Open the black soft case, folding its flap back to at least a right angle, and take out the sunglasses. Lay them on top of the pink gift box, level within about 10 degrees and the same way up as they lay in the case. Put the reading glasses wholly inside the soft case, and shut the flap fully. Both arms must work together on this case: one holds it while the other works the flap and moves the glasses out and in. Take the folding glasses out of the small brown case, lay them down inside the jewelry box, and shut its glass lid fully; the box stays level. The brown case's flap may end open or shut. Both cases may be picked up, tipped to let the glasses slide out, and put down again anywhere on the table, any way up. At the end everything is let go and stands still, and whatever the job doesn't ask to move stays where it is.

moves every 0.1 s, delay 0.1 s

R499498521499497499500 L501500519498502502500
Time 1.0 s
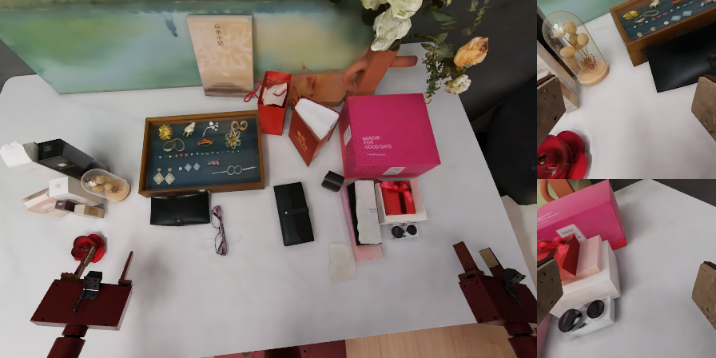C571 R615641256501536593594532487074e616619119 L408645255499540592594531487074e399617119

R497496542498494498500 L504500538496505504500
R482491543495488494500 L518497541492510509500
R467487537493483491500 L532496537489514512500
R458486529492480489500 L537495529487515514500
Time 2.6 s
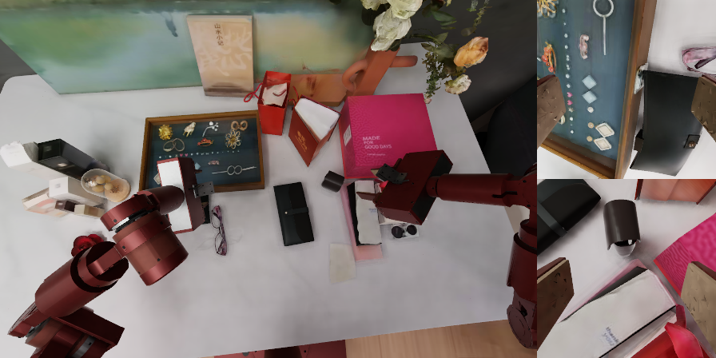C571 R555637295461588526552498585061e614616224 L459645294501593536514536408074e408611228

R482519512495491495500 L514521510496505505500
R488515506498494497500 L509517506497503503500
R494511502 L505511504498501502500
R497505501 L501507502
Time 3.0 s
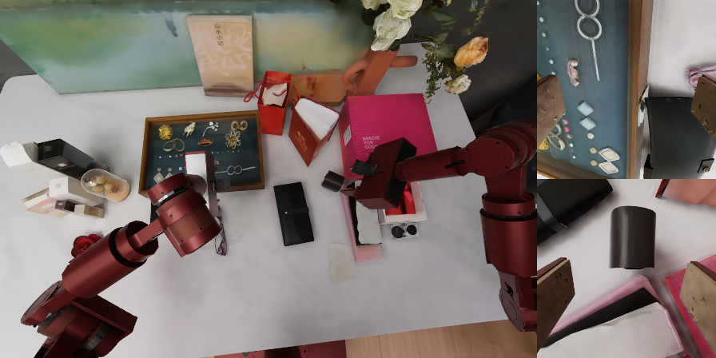C571 R550644297464591518544500590060e608611230 L464651297498595532507532406074e413608232

L500503500
L499502500
L499502500
L499503500
L498503500
hold
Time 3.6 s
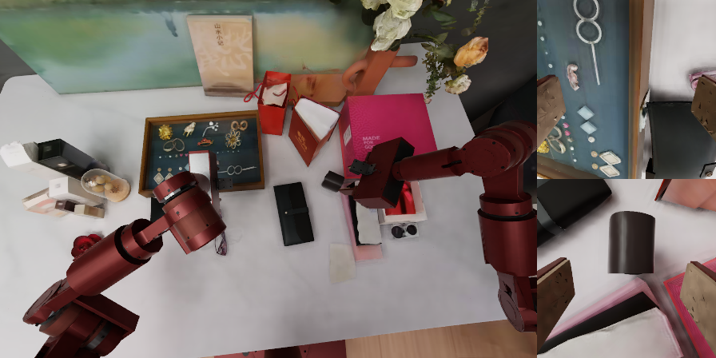C571 R550644298464591518544499590060e608611230 L464651298497595532507532405074e414607232

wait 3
R498504502 L499505501500500500492
R496508504 L498510501500500500492
R494512504 L497515501500500500486
R493515505 L496518502500500500488
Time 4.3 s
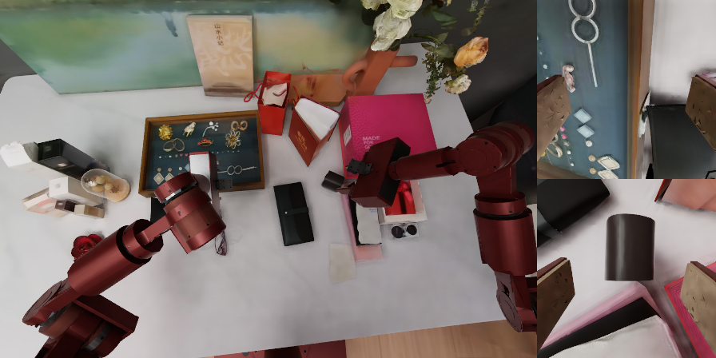C571 R548646299463591518544500590060e607611230 L464654298497595532507532405063e414608231

R493515505 L497515501
R494514503 L498511501
R495513502 L499508500
R495512502e490503496 L500507500
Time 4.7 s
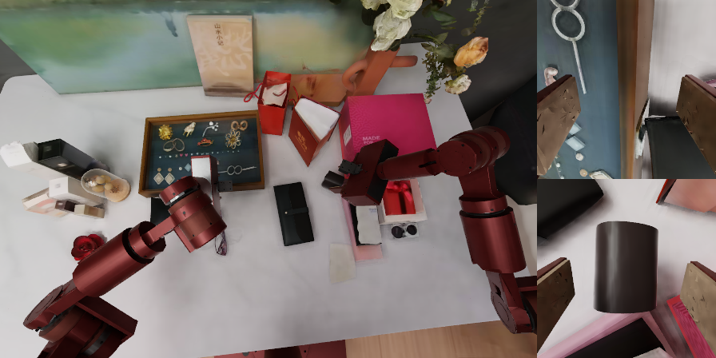C571 R546652301463591519544499590060e605612229 L463660299497595532507532405056e413610230

R496510502e490502497 L500504500
R496508501
R498504501500500500479 L500500500500500500460
R500501500500500500479 L500500500500500500460
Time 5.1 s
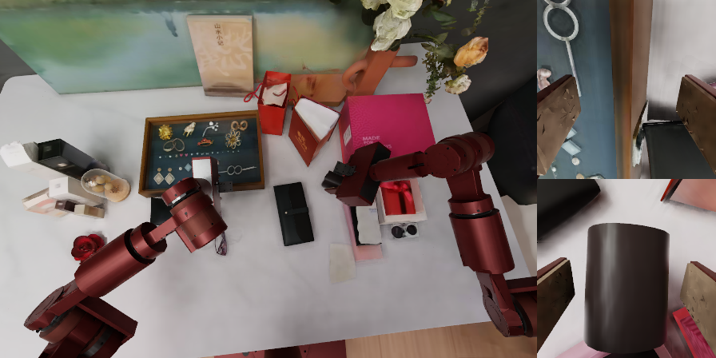C571 R544656302464591518544499590053e602613228 L463661299497595532507532406043e413610229

R500500500500500500493 L500500500500500500482
L500501499499500500491
L500501498499500500492
L500501499500500500492
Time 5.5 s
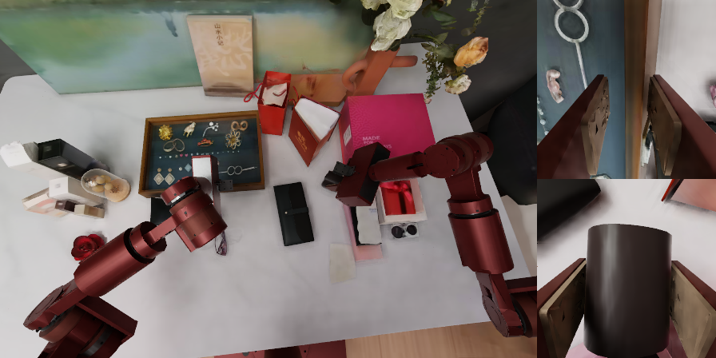C571 R544656302464591518544500590040e602613228 L463661300498594533506533406020e413610230

hold
R500500500500500500485 L500501499499500500480
R500500500500500500485
R500500500500500500489
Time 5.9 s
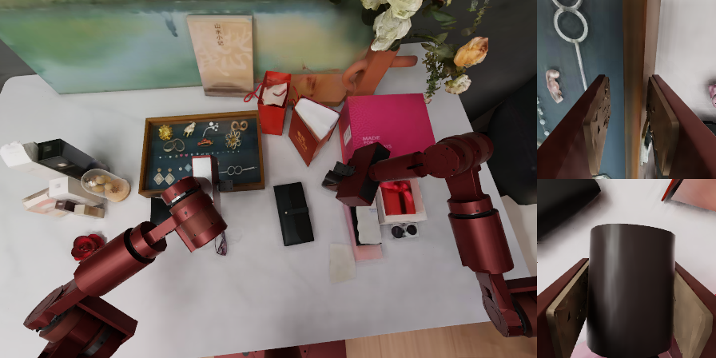C571 R544656302464591518544499590036e602613228 L463661300498595532506532406019e413610230

R500500500500500500489
R500500500500500500489 L500502499
R501495499 L500499499499500499490
R501490498 L499496499497500499490
R500484497 L500493499496500500483
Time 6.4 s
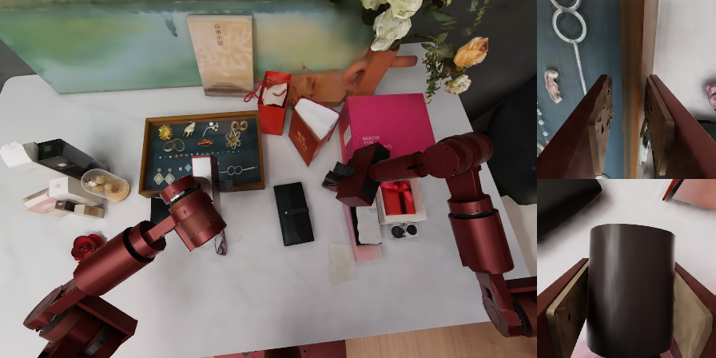C571 R544656301464591518544500590036e602613229 L463660299498595531506531405014e413609230

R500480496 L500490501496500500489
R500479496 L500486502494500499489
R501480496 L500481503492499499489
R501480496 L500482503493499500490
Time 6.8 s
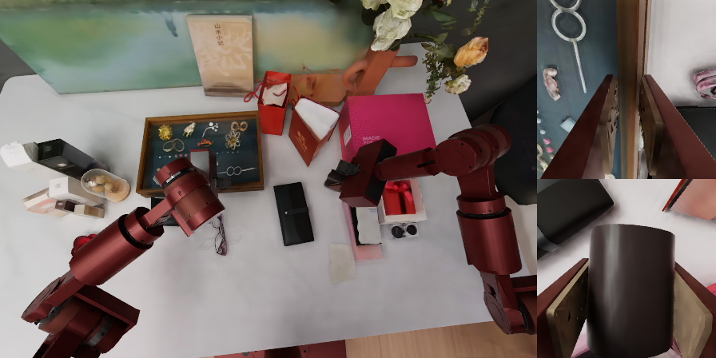C571 R543647299464592518544500590036e602611230 L462656299498598520506520402011e416605234

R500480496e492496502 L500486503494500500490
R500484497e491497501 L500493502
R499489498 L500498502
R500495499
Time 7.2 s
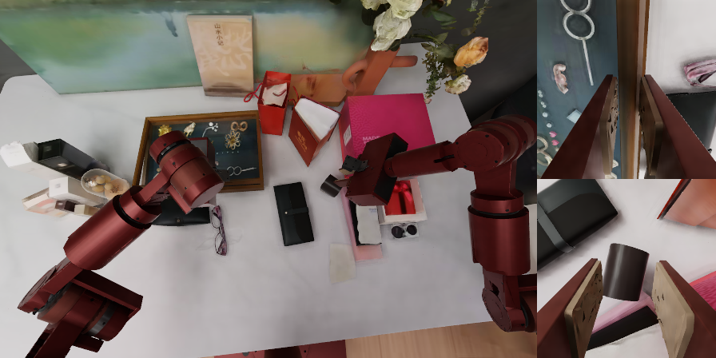C571 R544640298464591518544500590027e600610231 L462652299498599514506514401011e418600238

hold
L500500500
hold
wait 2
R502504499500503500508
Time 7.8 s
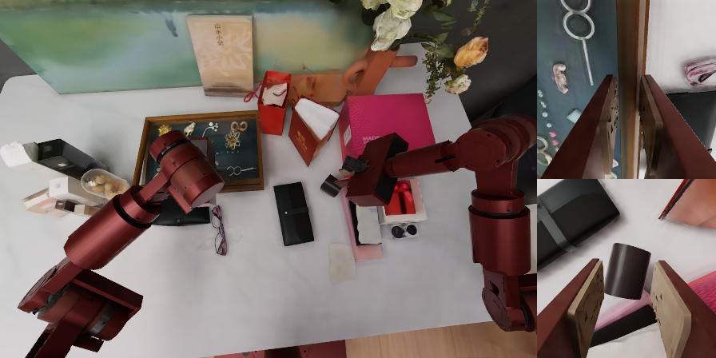C571 R544639298464591518544500590026e600610230 L462652299498599514506514401011e418600238

R504507497500505500508
R505509496500506500514
R505511496500508500512
R504512496500508500515
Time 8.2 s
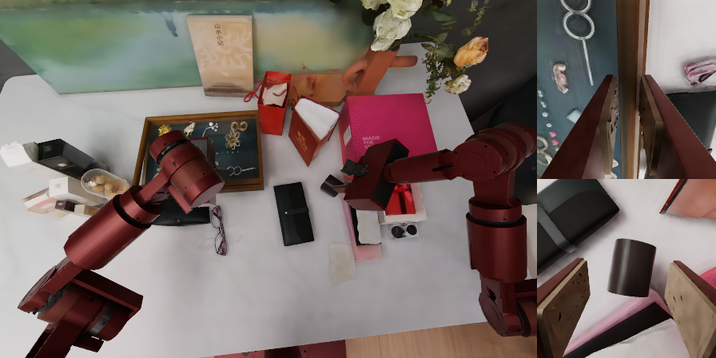C571 R545642296465591521552500585045e600613228 L462652299498599514506514401011e418600238

R505512496500507500512
R501515499500504500500
R496517503
R494516504
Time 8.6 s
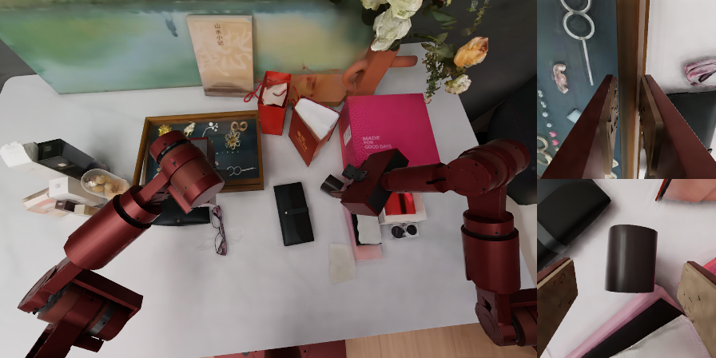C571 R546648296467591524558500581057e600616224 L462652299498599514506514401011e418600238

R495515503
R495514503
R495514503
R496511503
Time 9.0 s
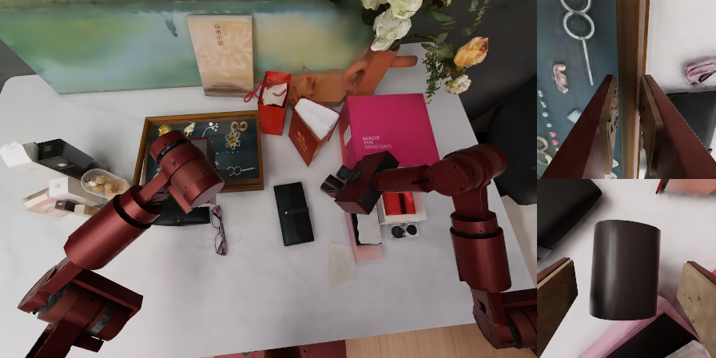C571 R544654298467591524559500581057e600617223 L462652299498599514506514401011e418600238

R497509502
R498505501500500500482
R499501500500500500482
R500500500500500500494
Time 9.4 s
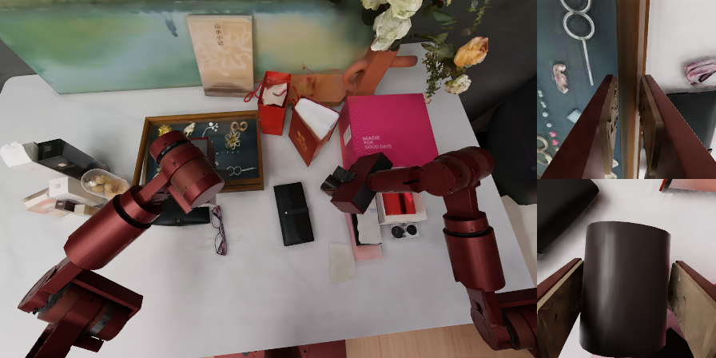C571 R543657299467591524559500581041e599618223 L462652299498599514506514401011e418600238

hold
hold
hold
R500500500500500500484
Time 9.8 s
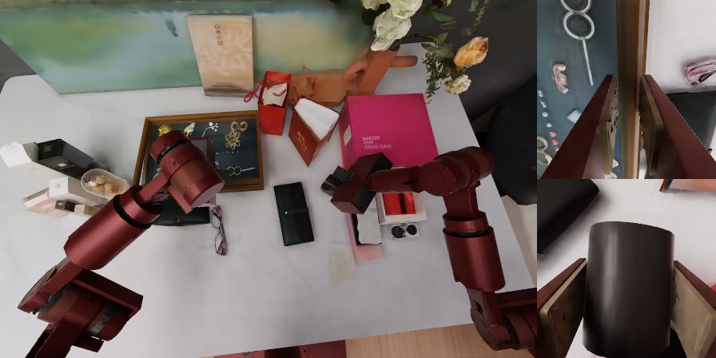C571 R543657299467591524559500581040e599618223 L462652299498599514506514401011e418600238

R500500500500500500484
R500500500500500500488
R500500500500500500488
R500500500500500500488
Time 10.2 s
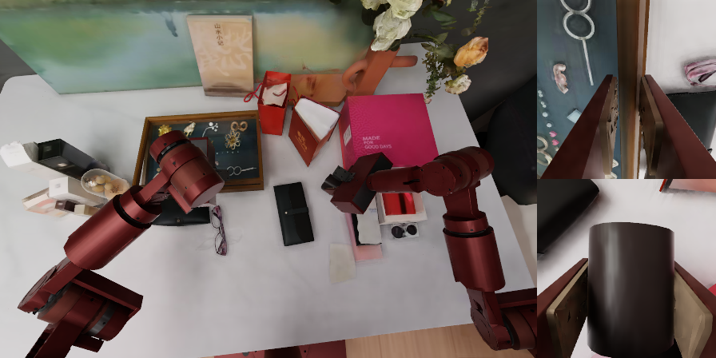C571 R543657299467591524559500581036e599618223 L462652299498599514506514401011e418600238

R500495499
R500489498
R500484496
R500480495
R500480496
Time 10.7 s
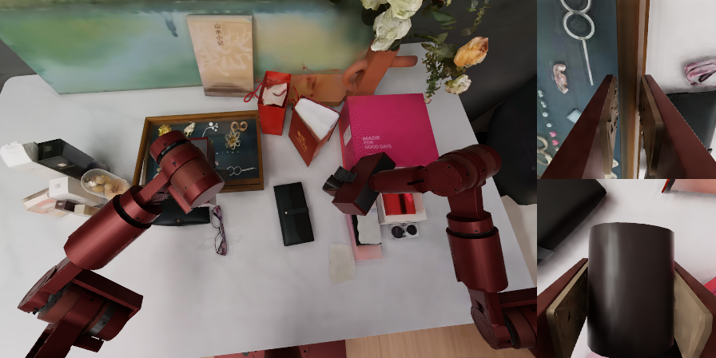C571 R543653297467591524559500581036e599617223 L462652299498599514506514401011e418600238

R500480496
R500479495
R499479495
R499485497e493496503
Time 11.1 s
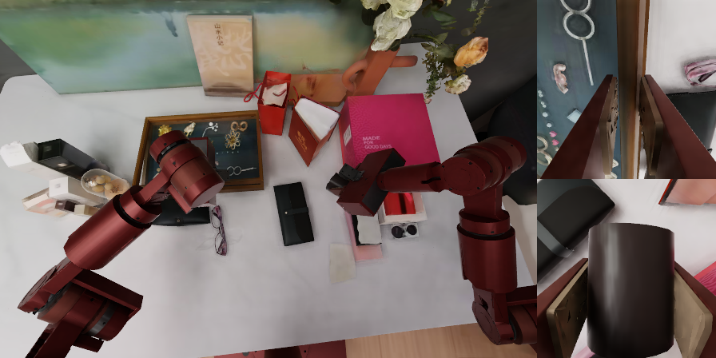C571 R544643295468592524559500581036e598615225 L462652299498599514506514401011e418600238

R500489498
R500495498
hold
hold
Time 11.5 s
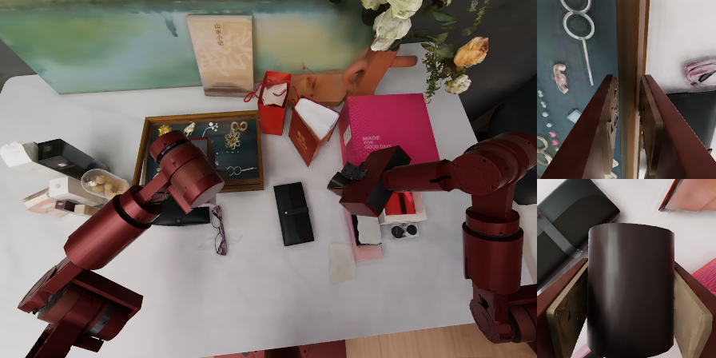C571 R543640294467591524558500581036e597614226 L462652299498599514506514401011e418600238

hold
R496496497502498501490 L500498498501500500514
R491492493504495503490 L500496497502500500509
R486487487507492506490 L500495495502500500522
R482483484509489508490 L500495495502500500521
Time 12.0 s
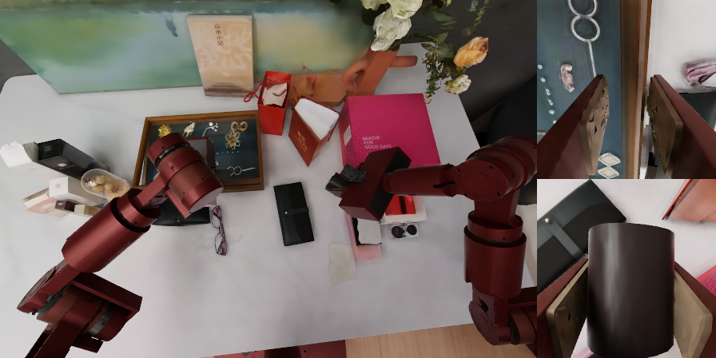C571 R539636291461588527552497585036e597616224 L463650299498598518507518402037e416602236

R481482483509488509490 L500500497512500501508
R480482482510489509490 L500504499523500502500
R482484483510489509490 L501506499527501502500
R483486484509488509490 L499508500528501503500
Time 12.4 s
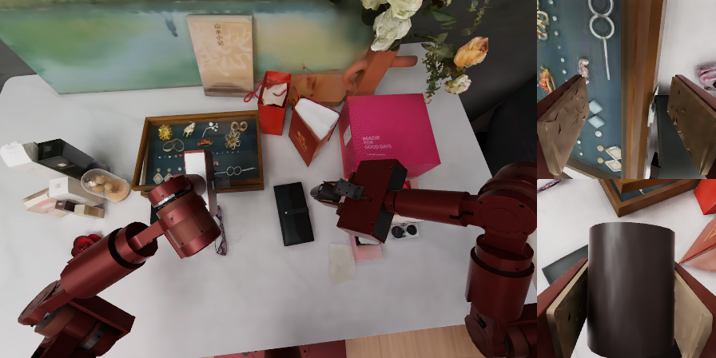C571 R531628284446578531539491592036e598621218 L463650299497591541508541409045e411609230

R484488485509489508490 L497509501529501504500
R484490486510489508490 L498508502529501503500
R486493487510489509490 L498506503528500503500
R487494487509489509490 L499505503528500504500
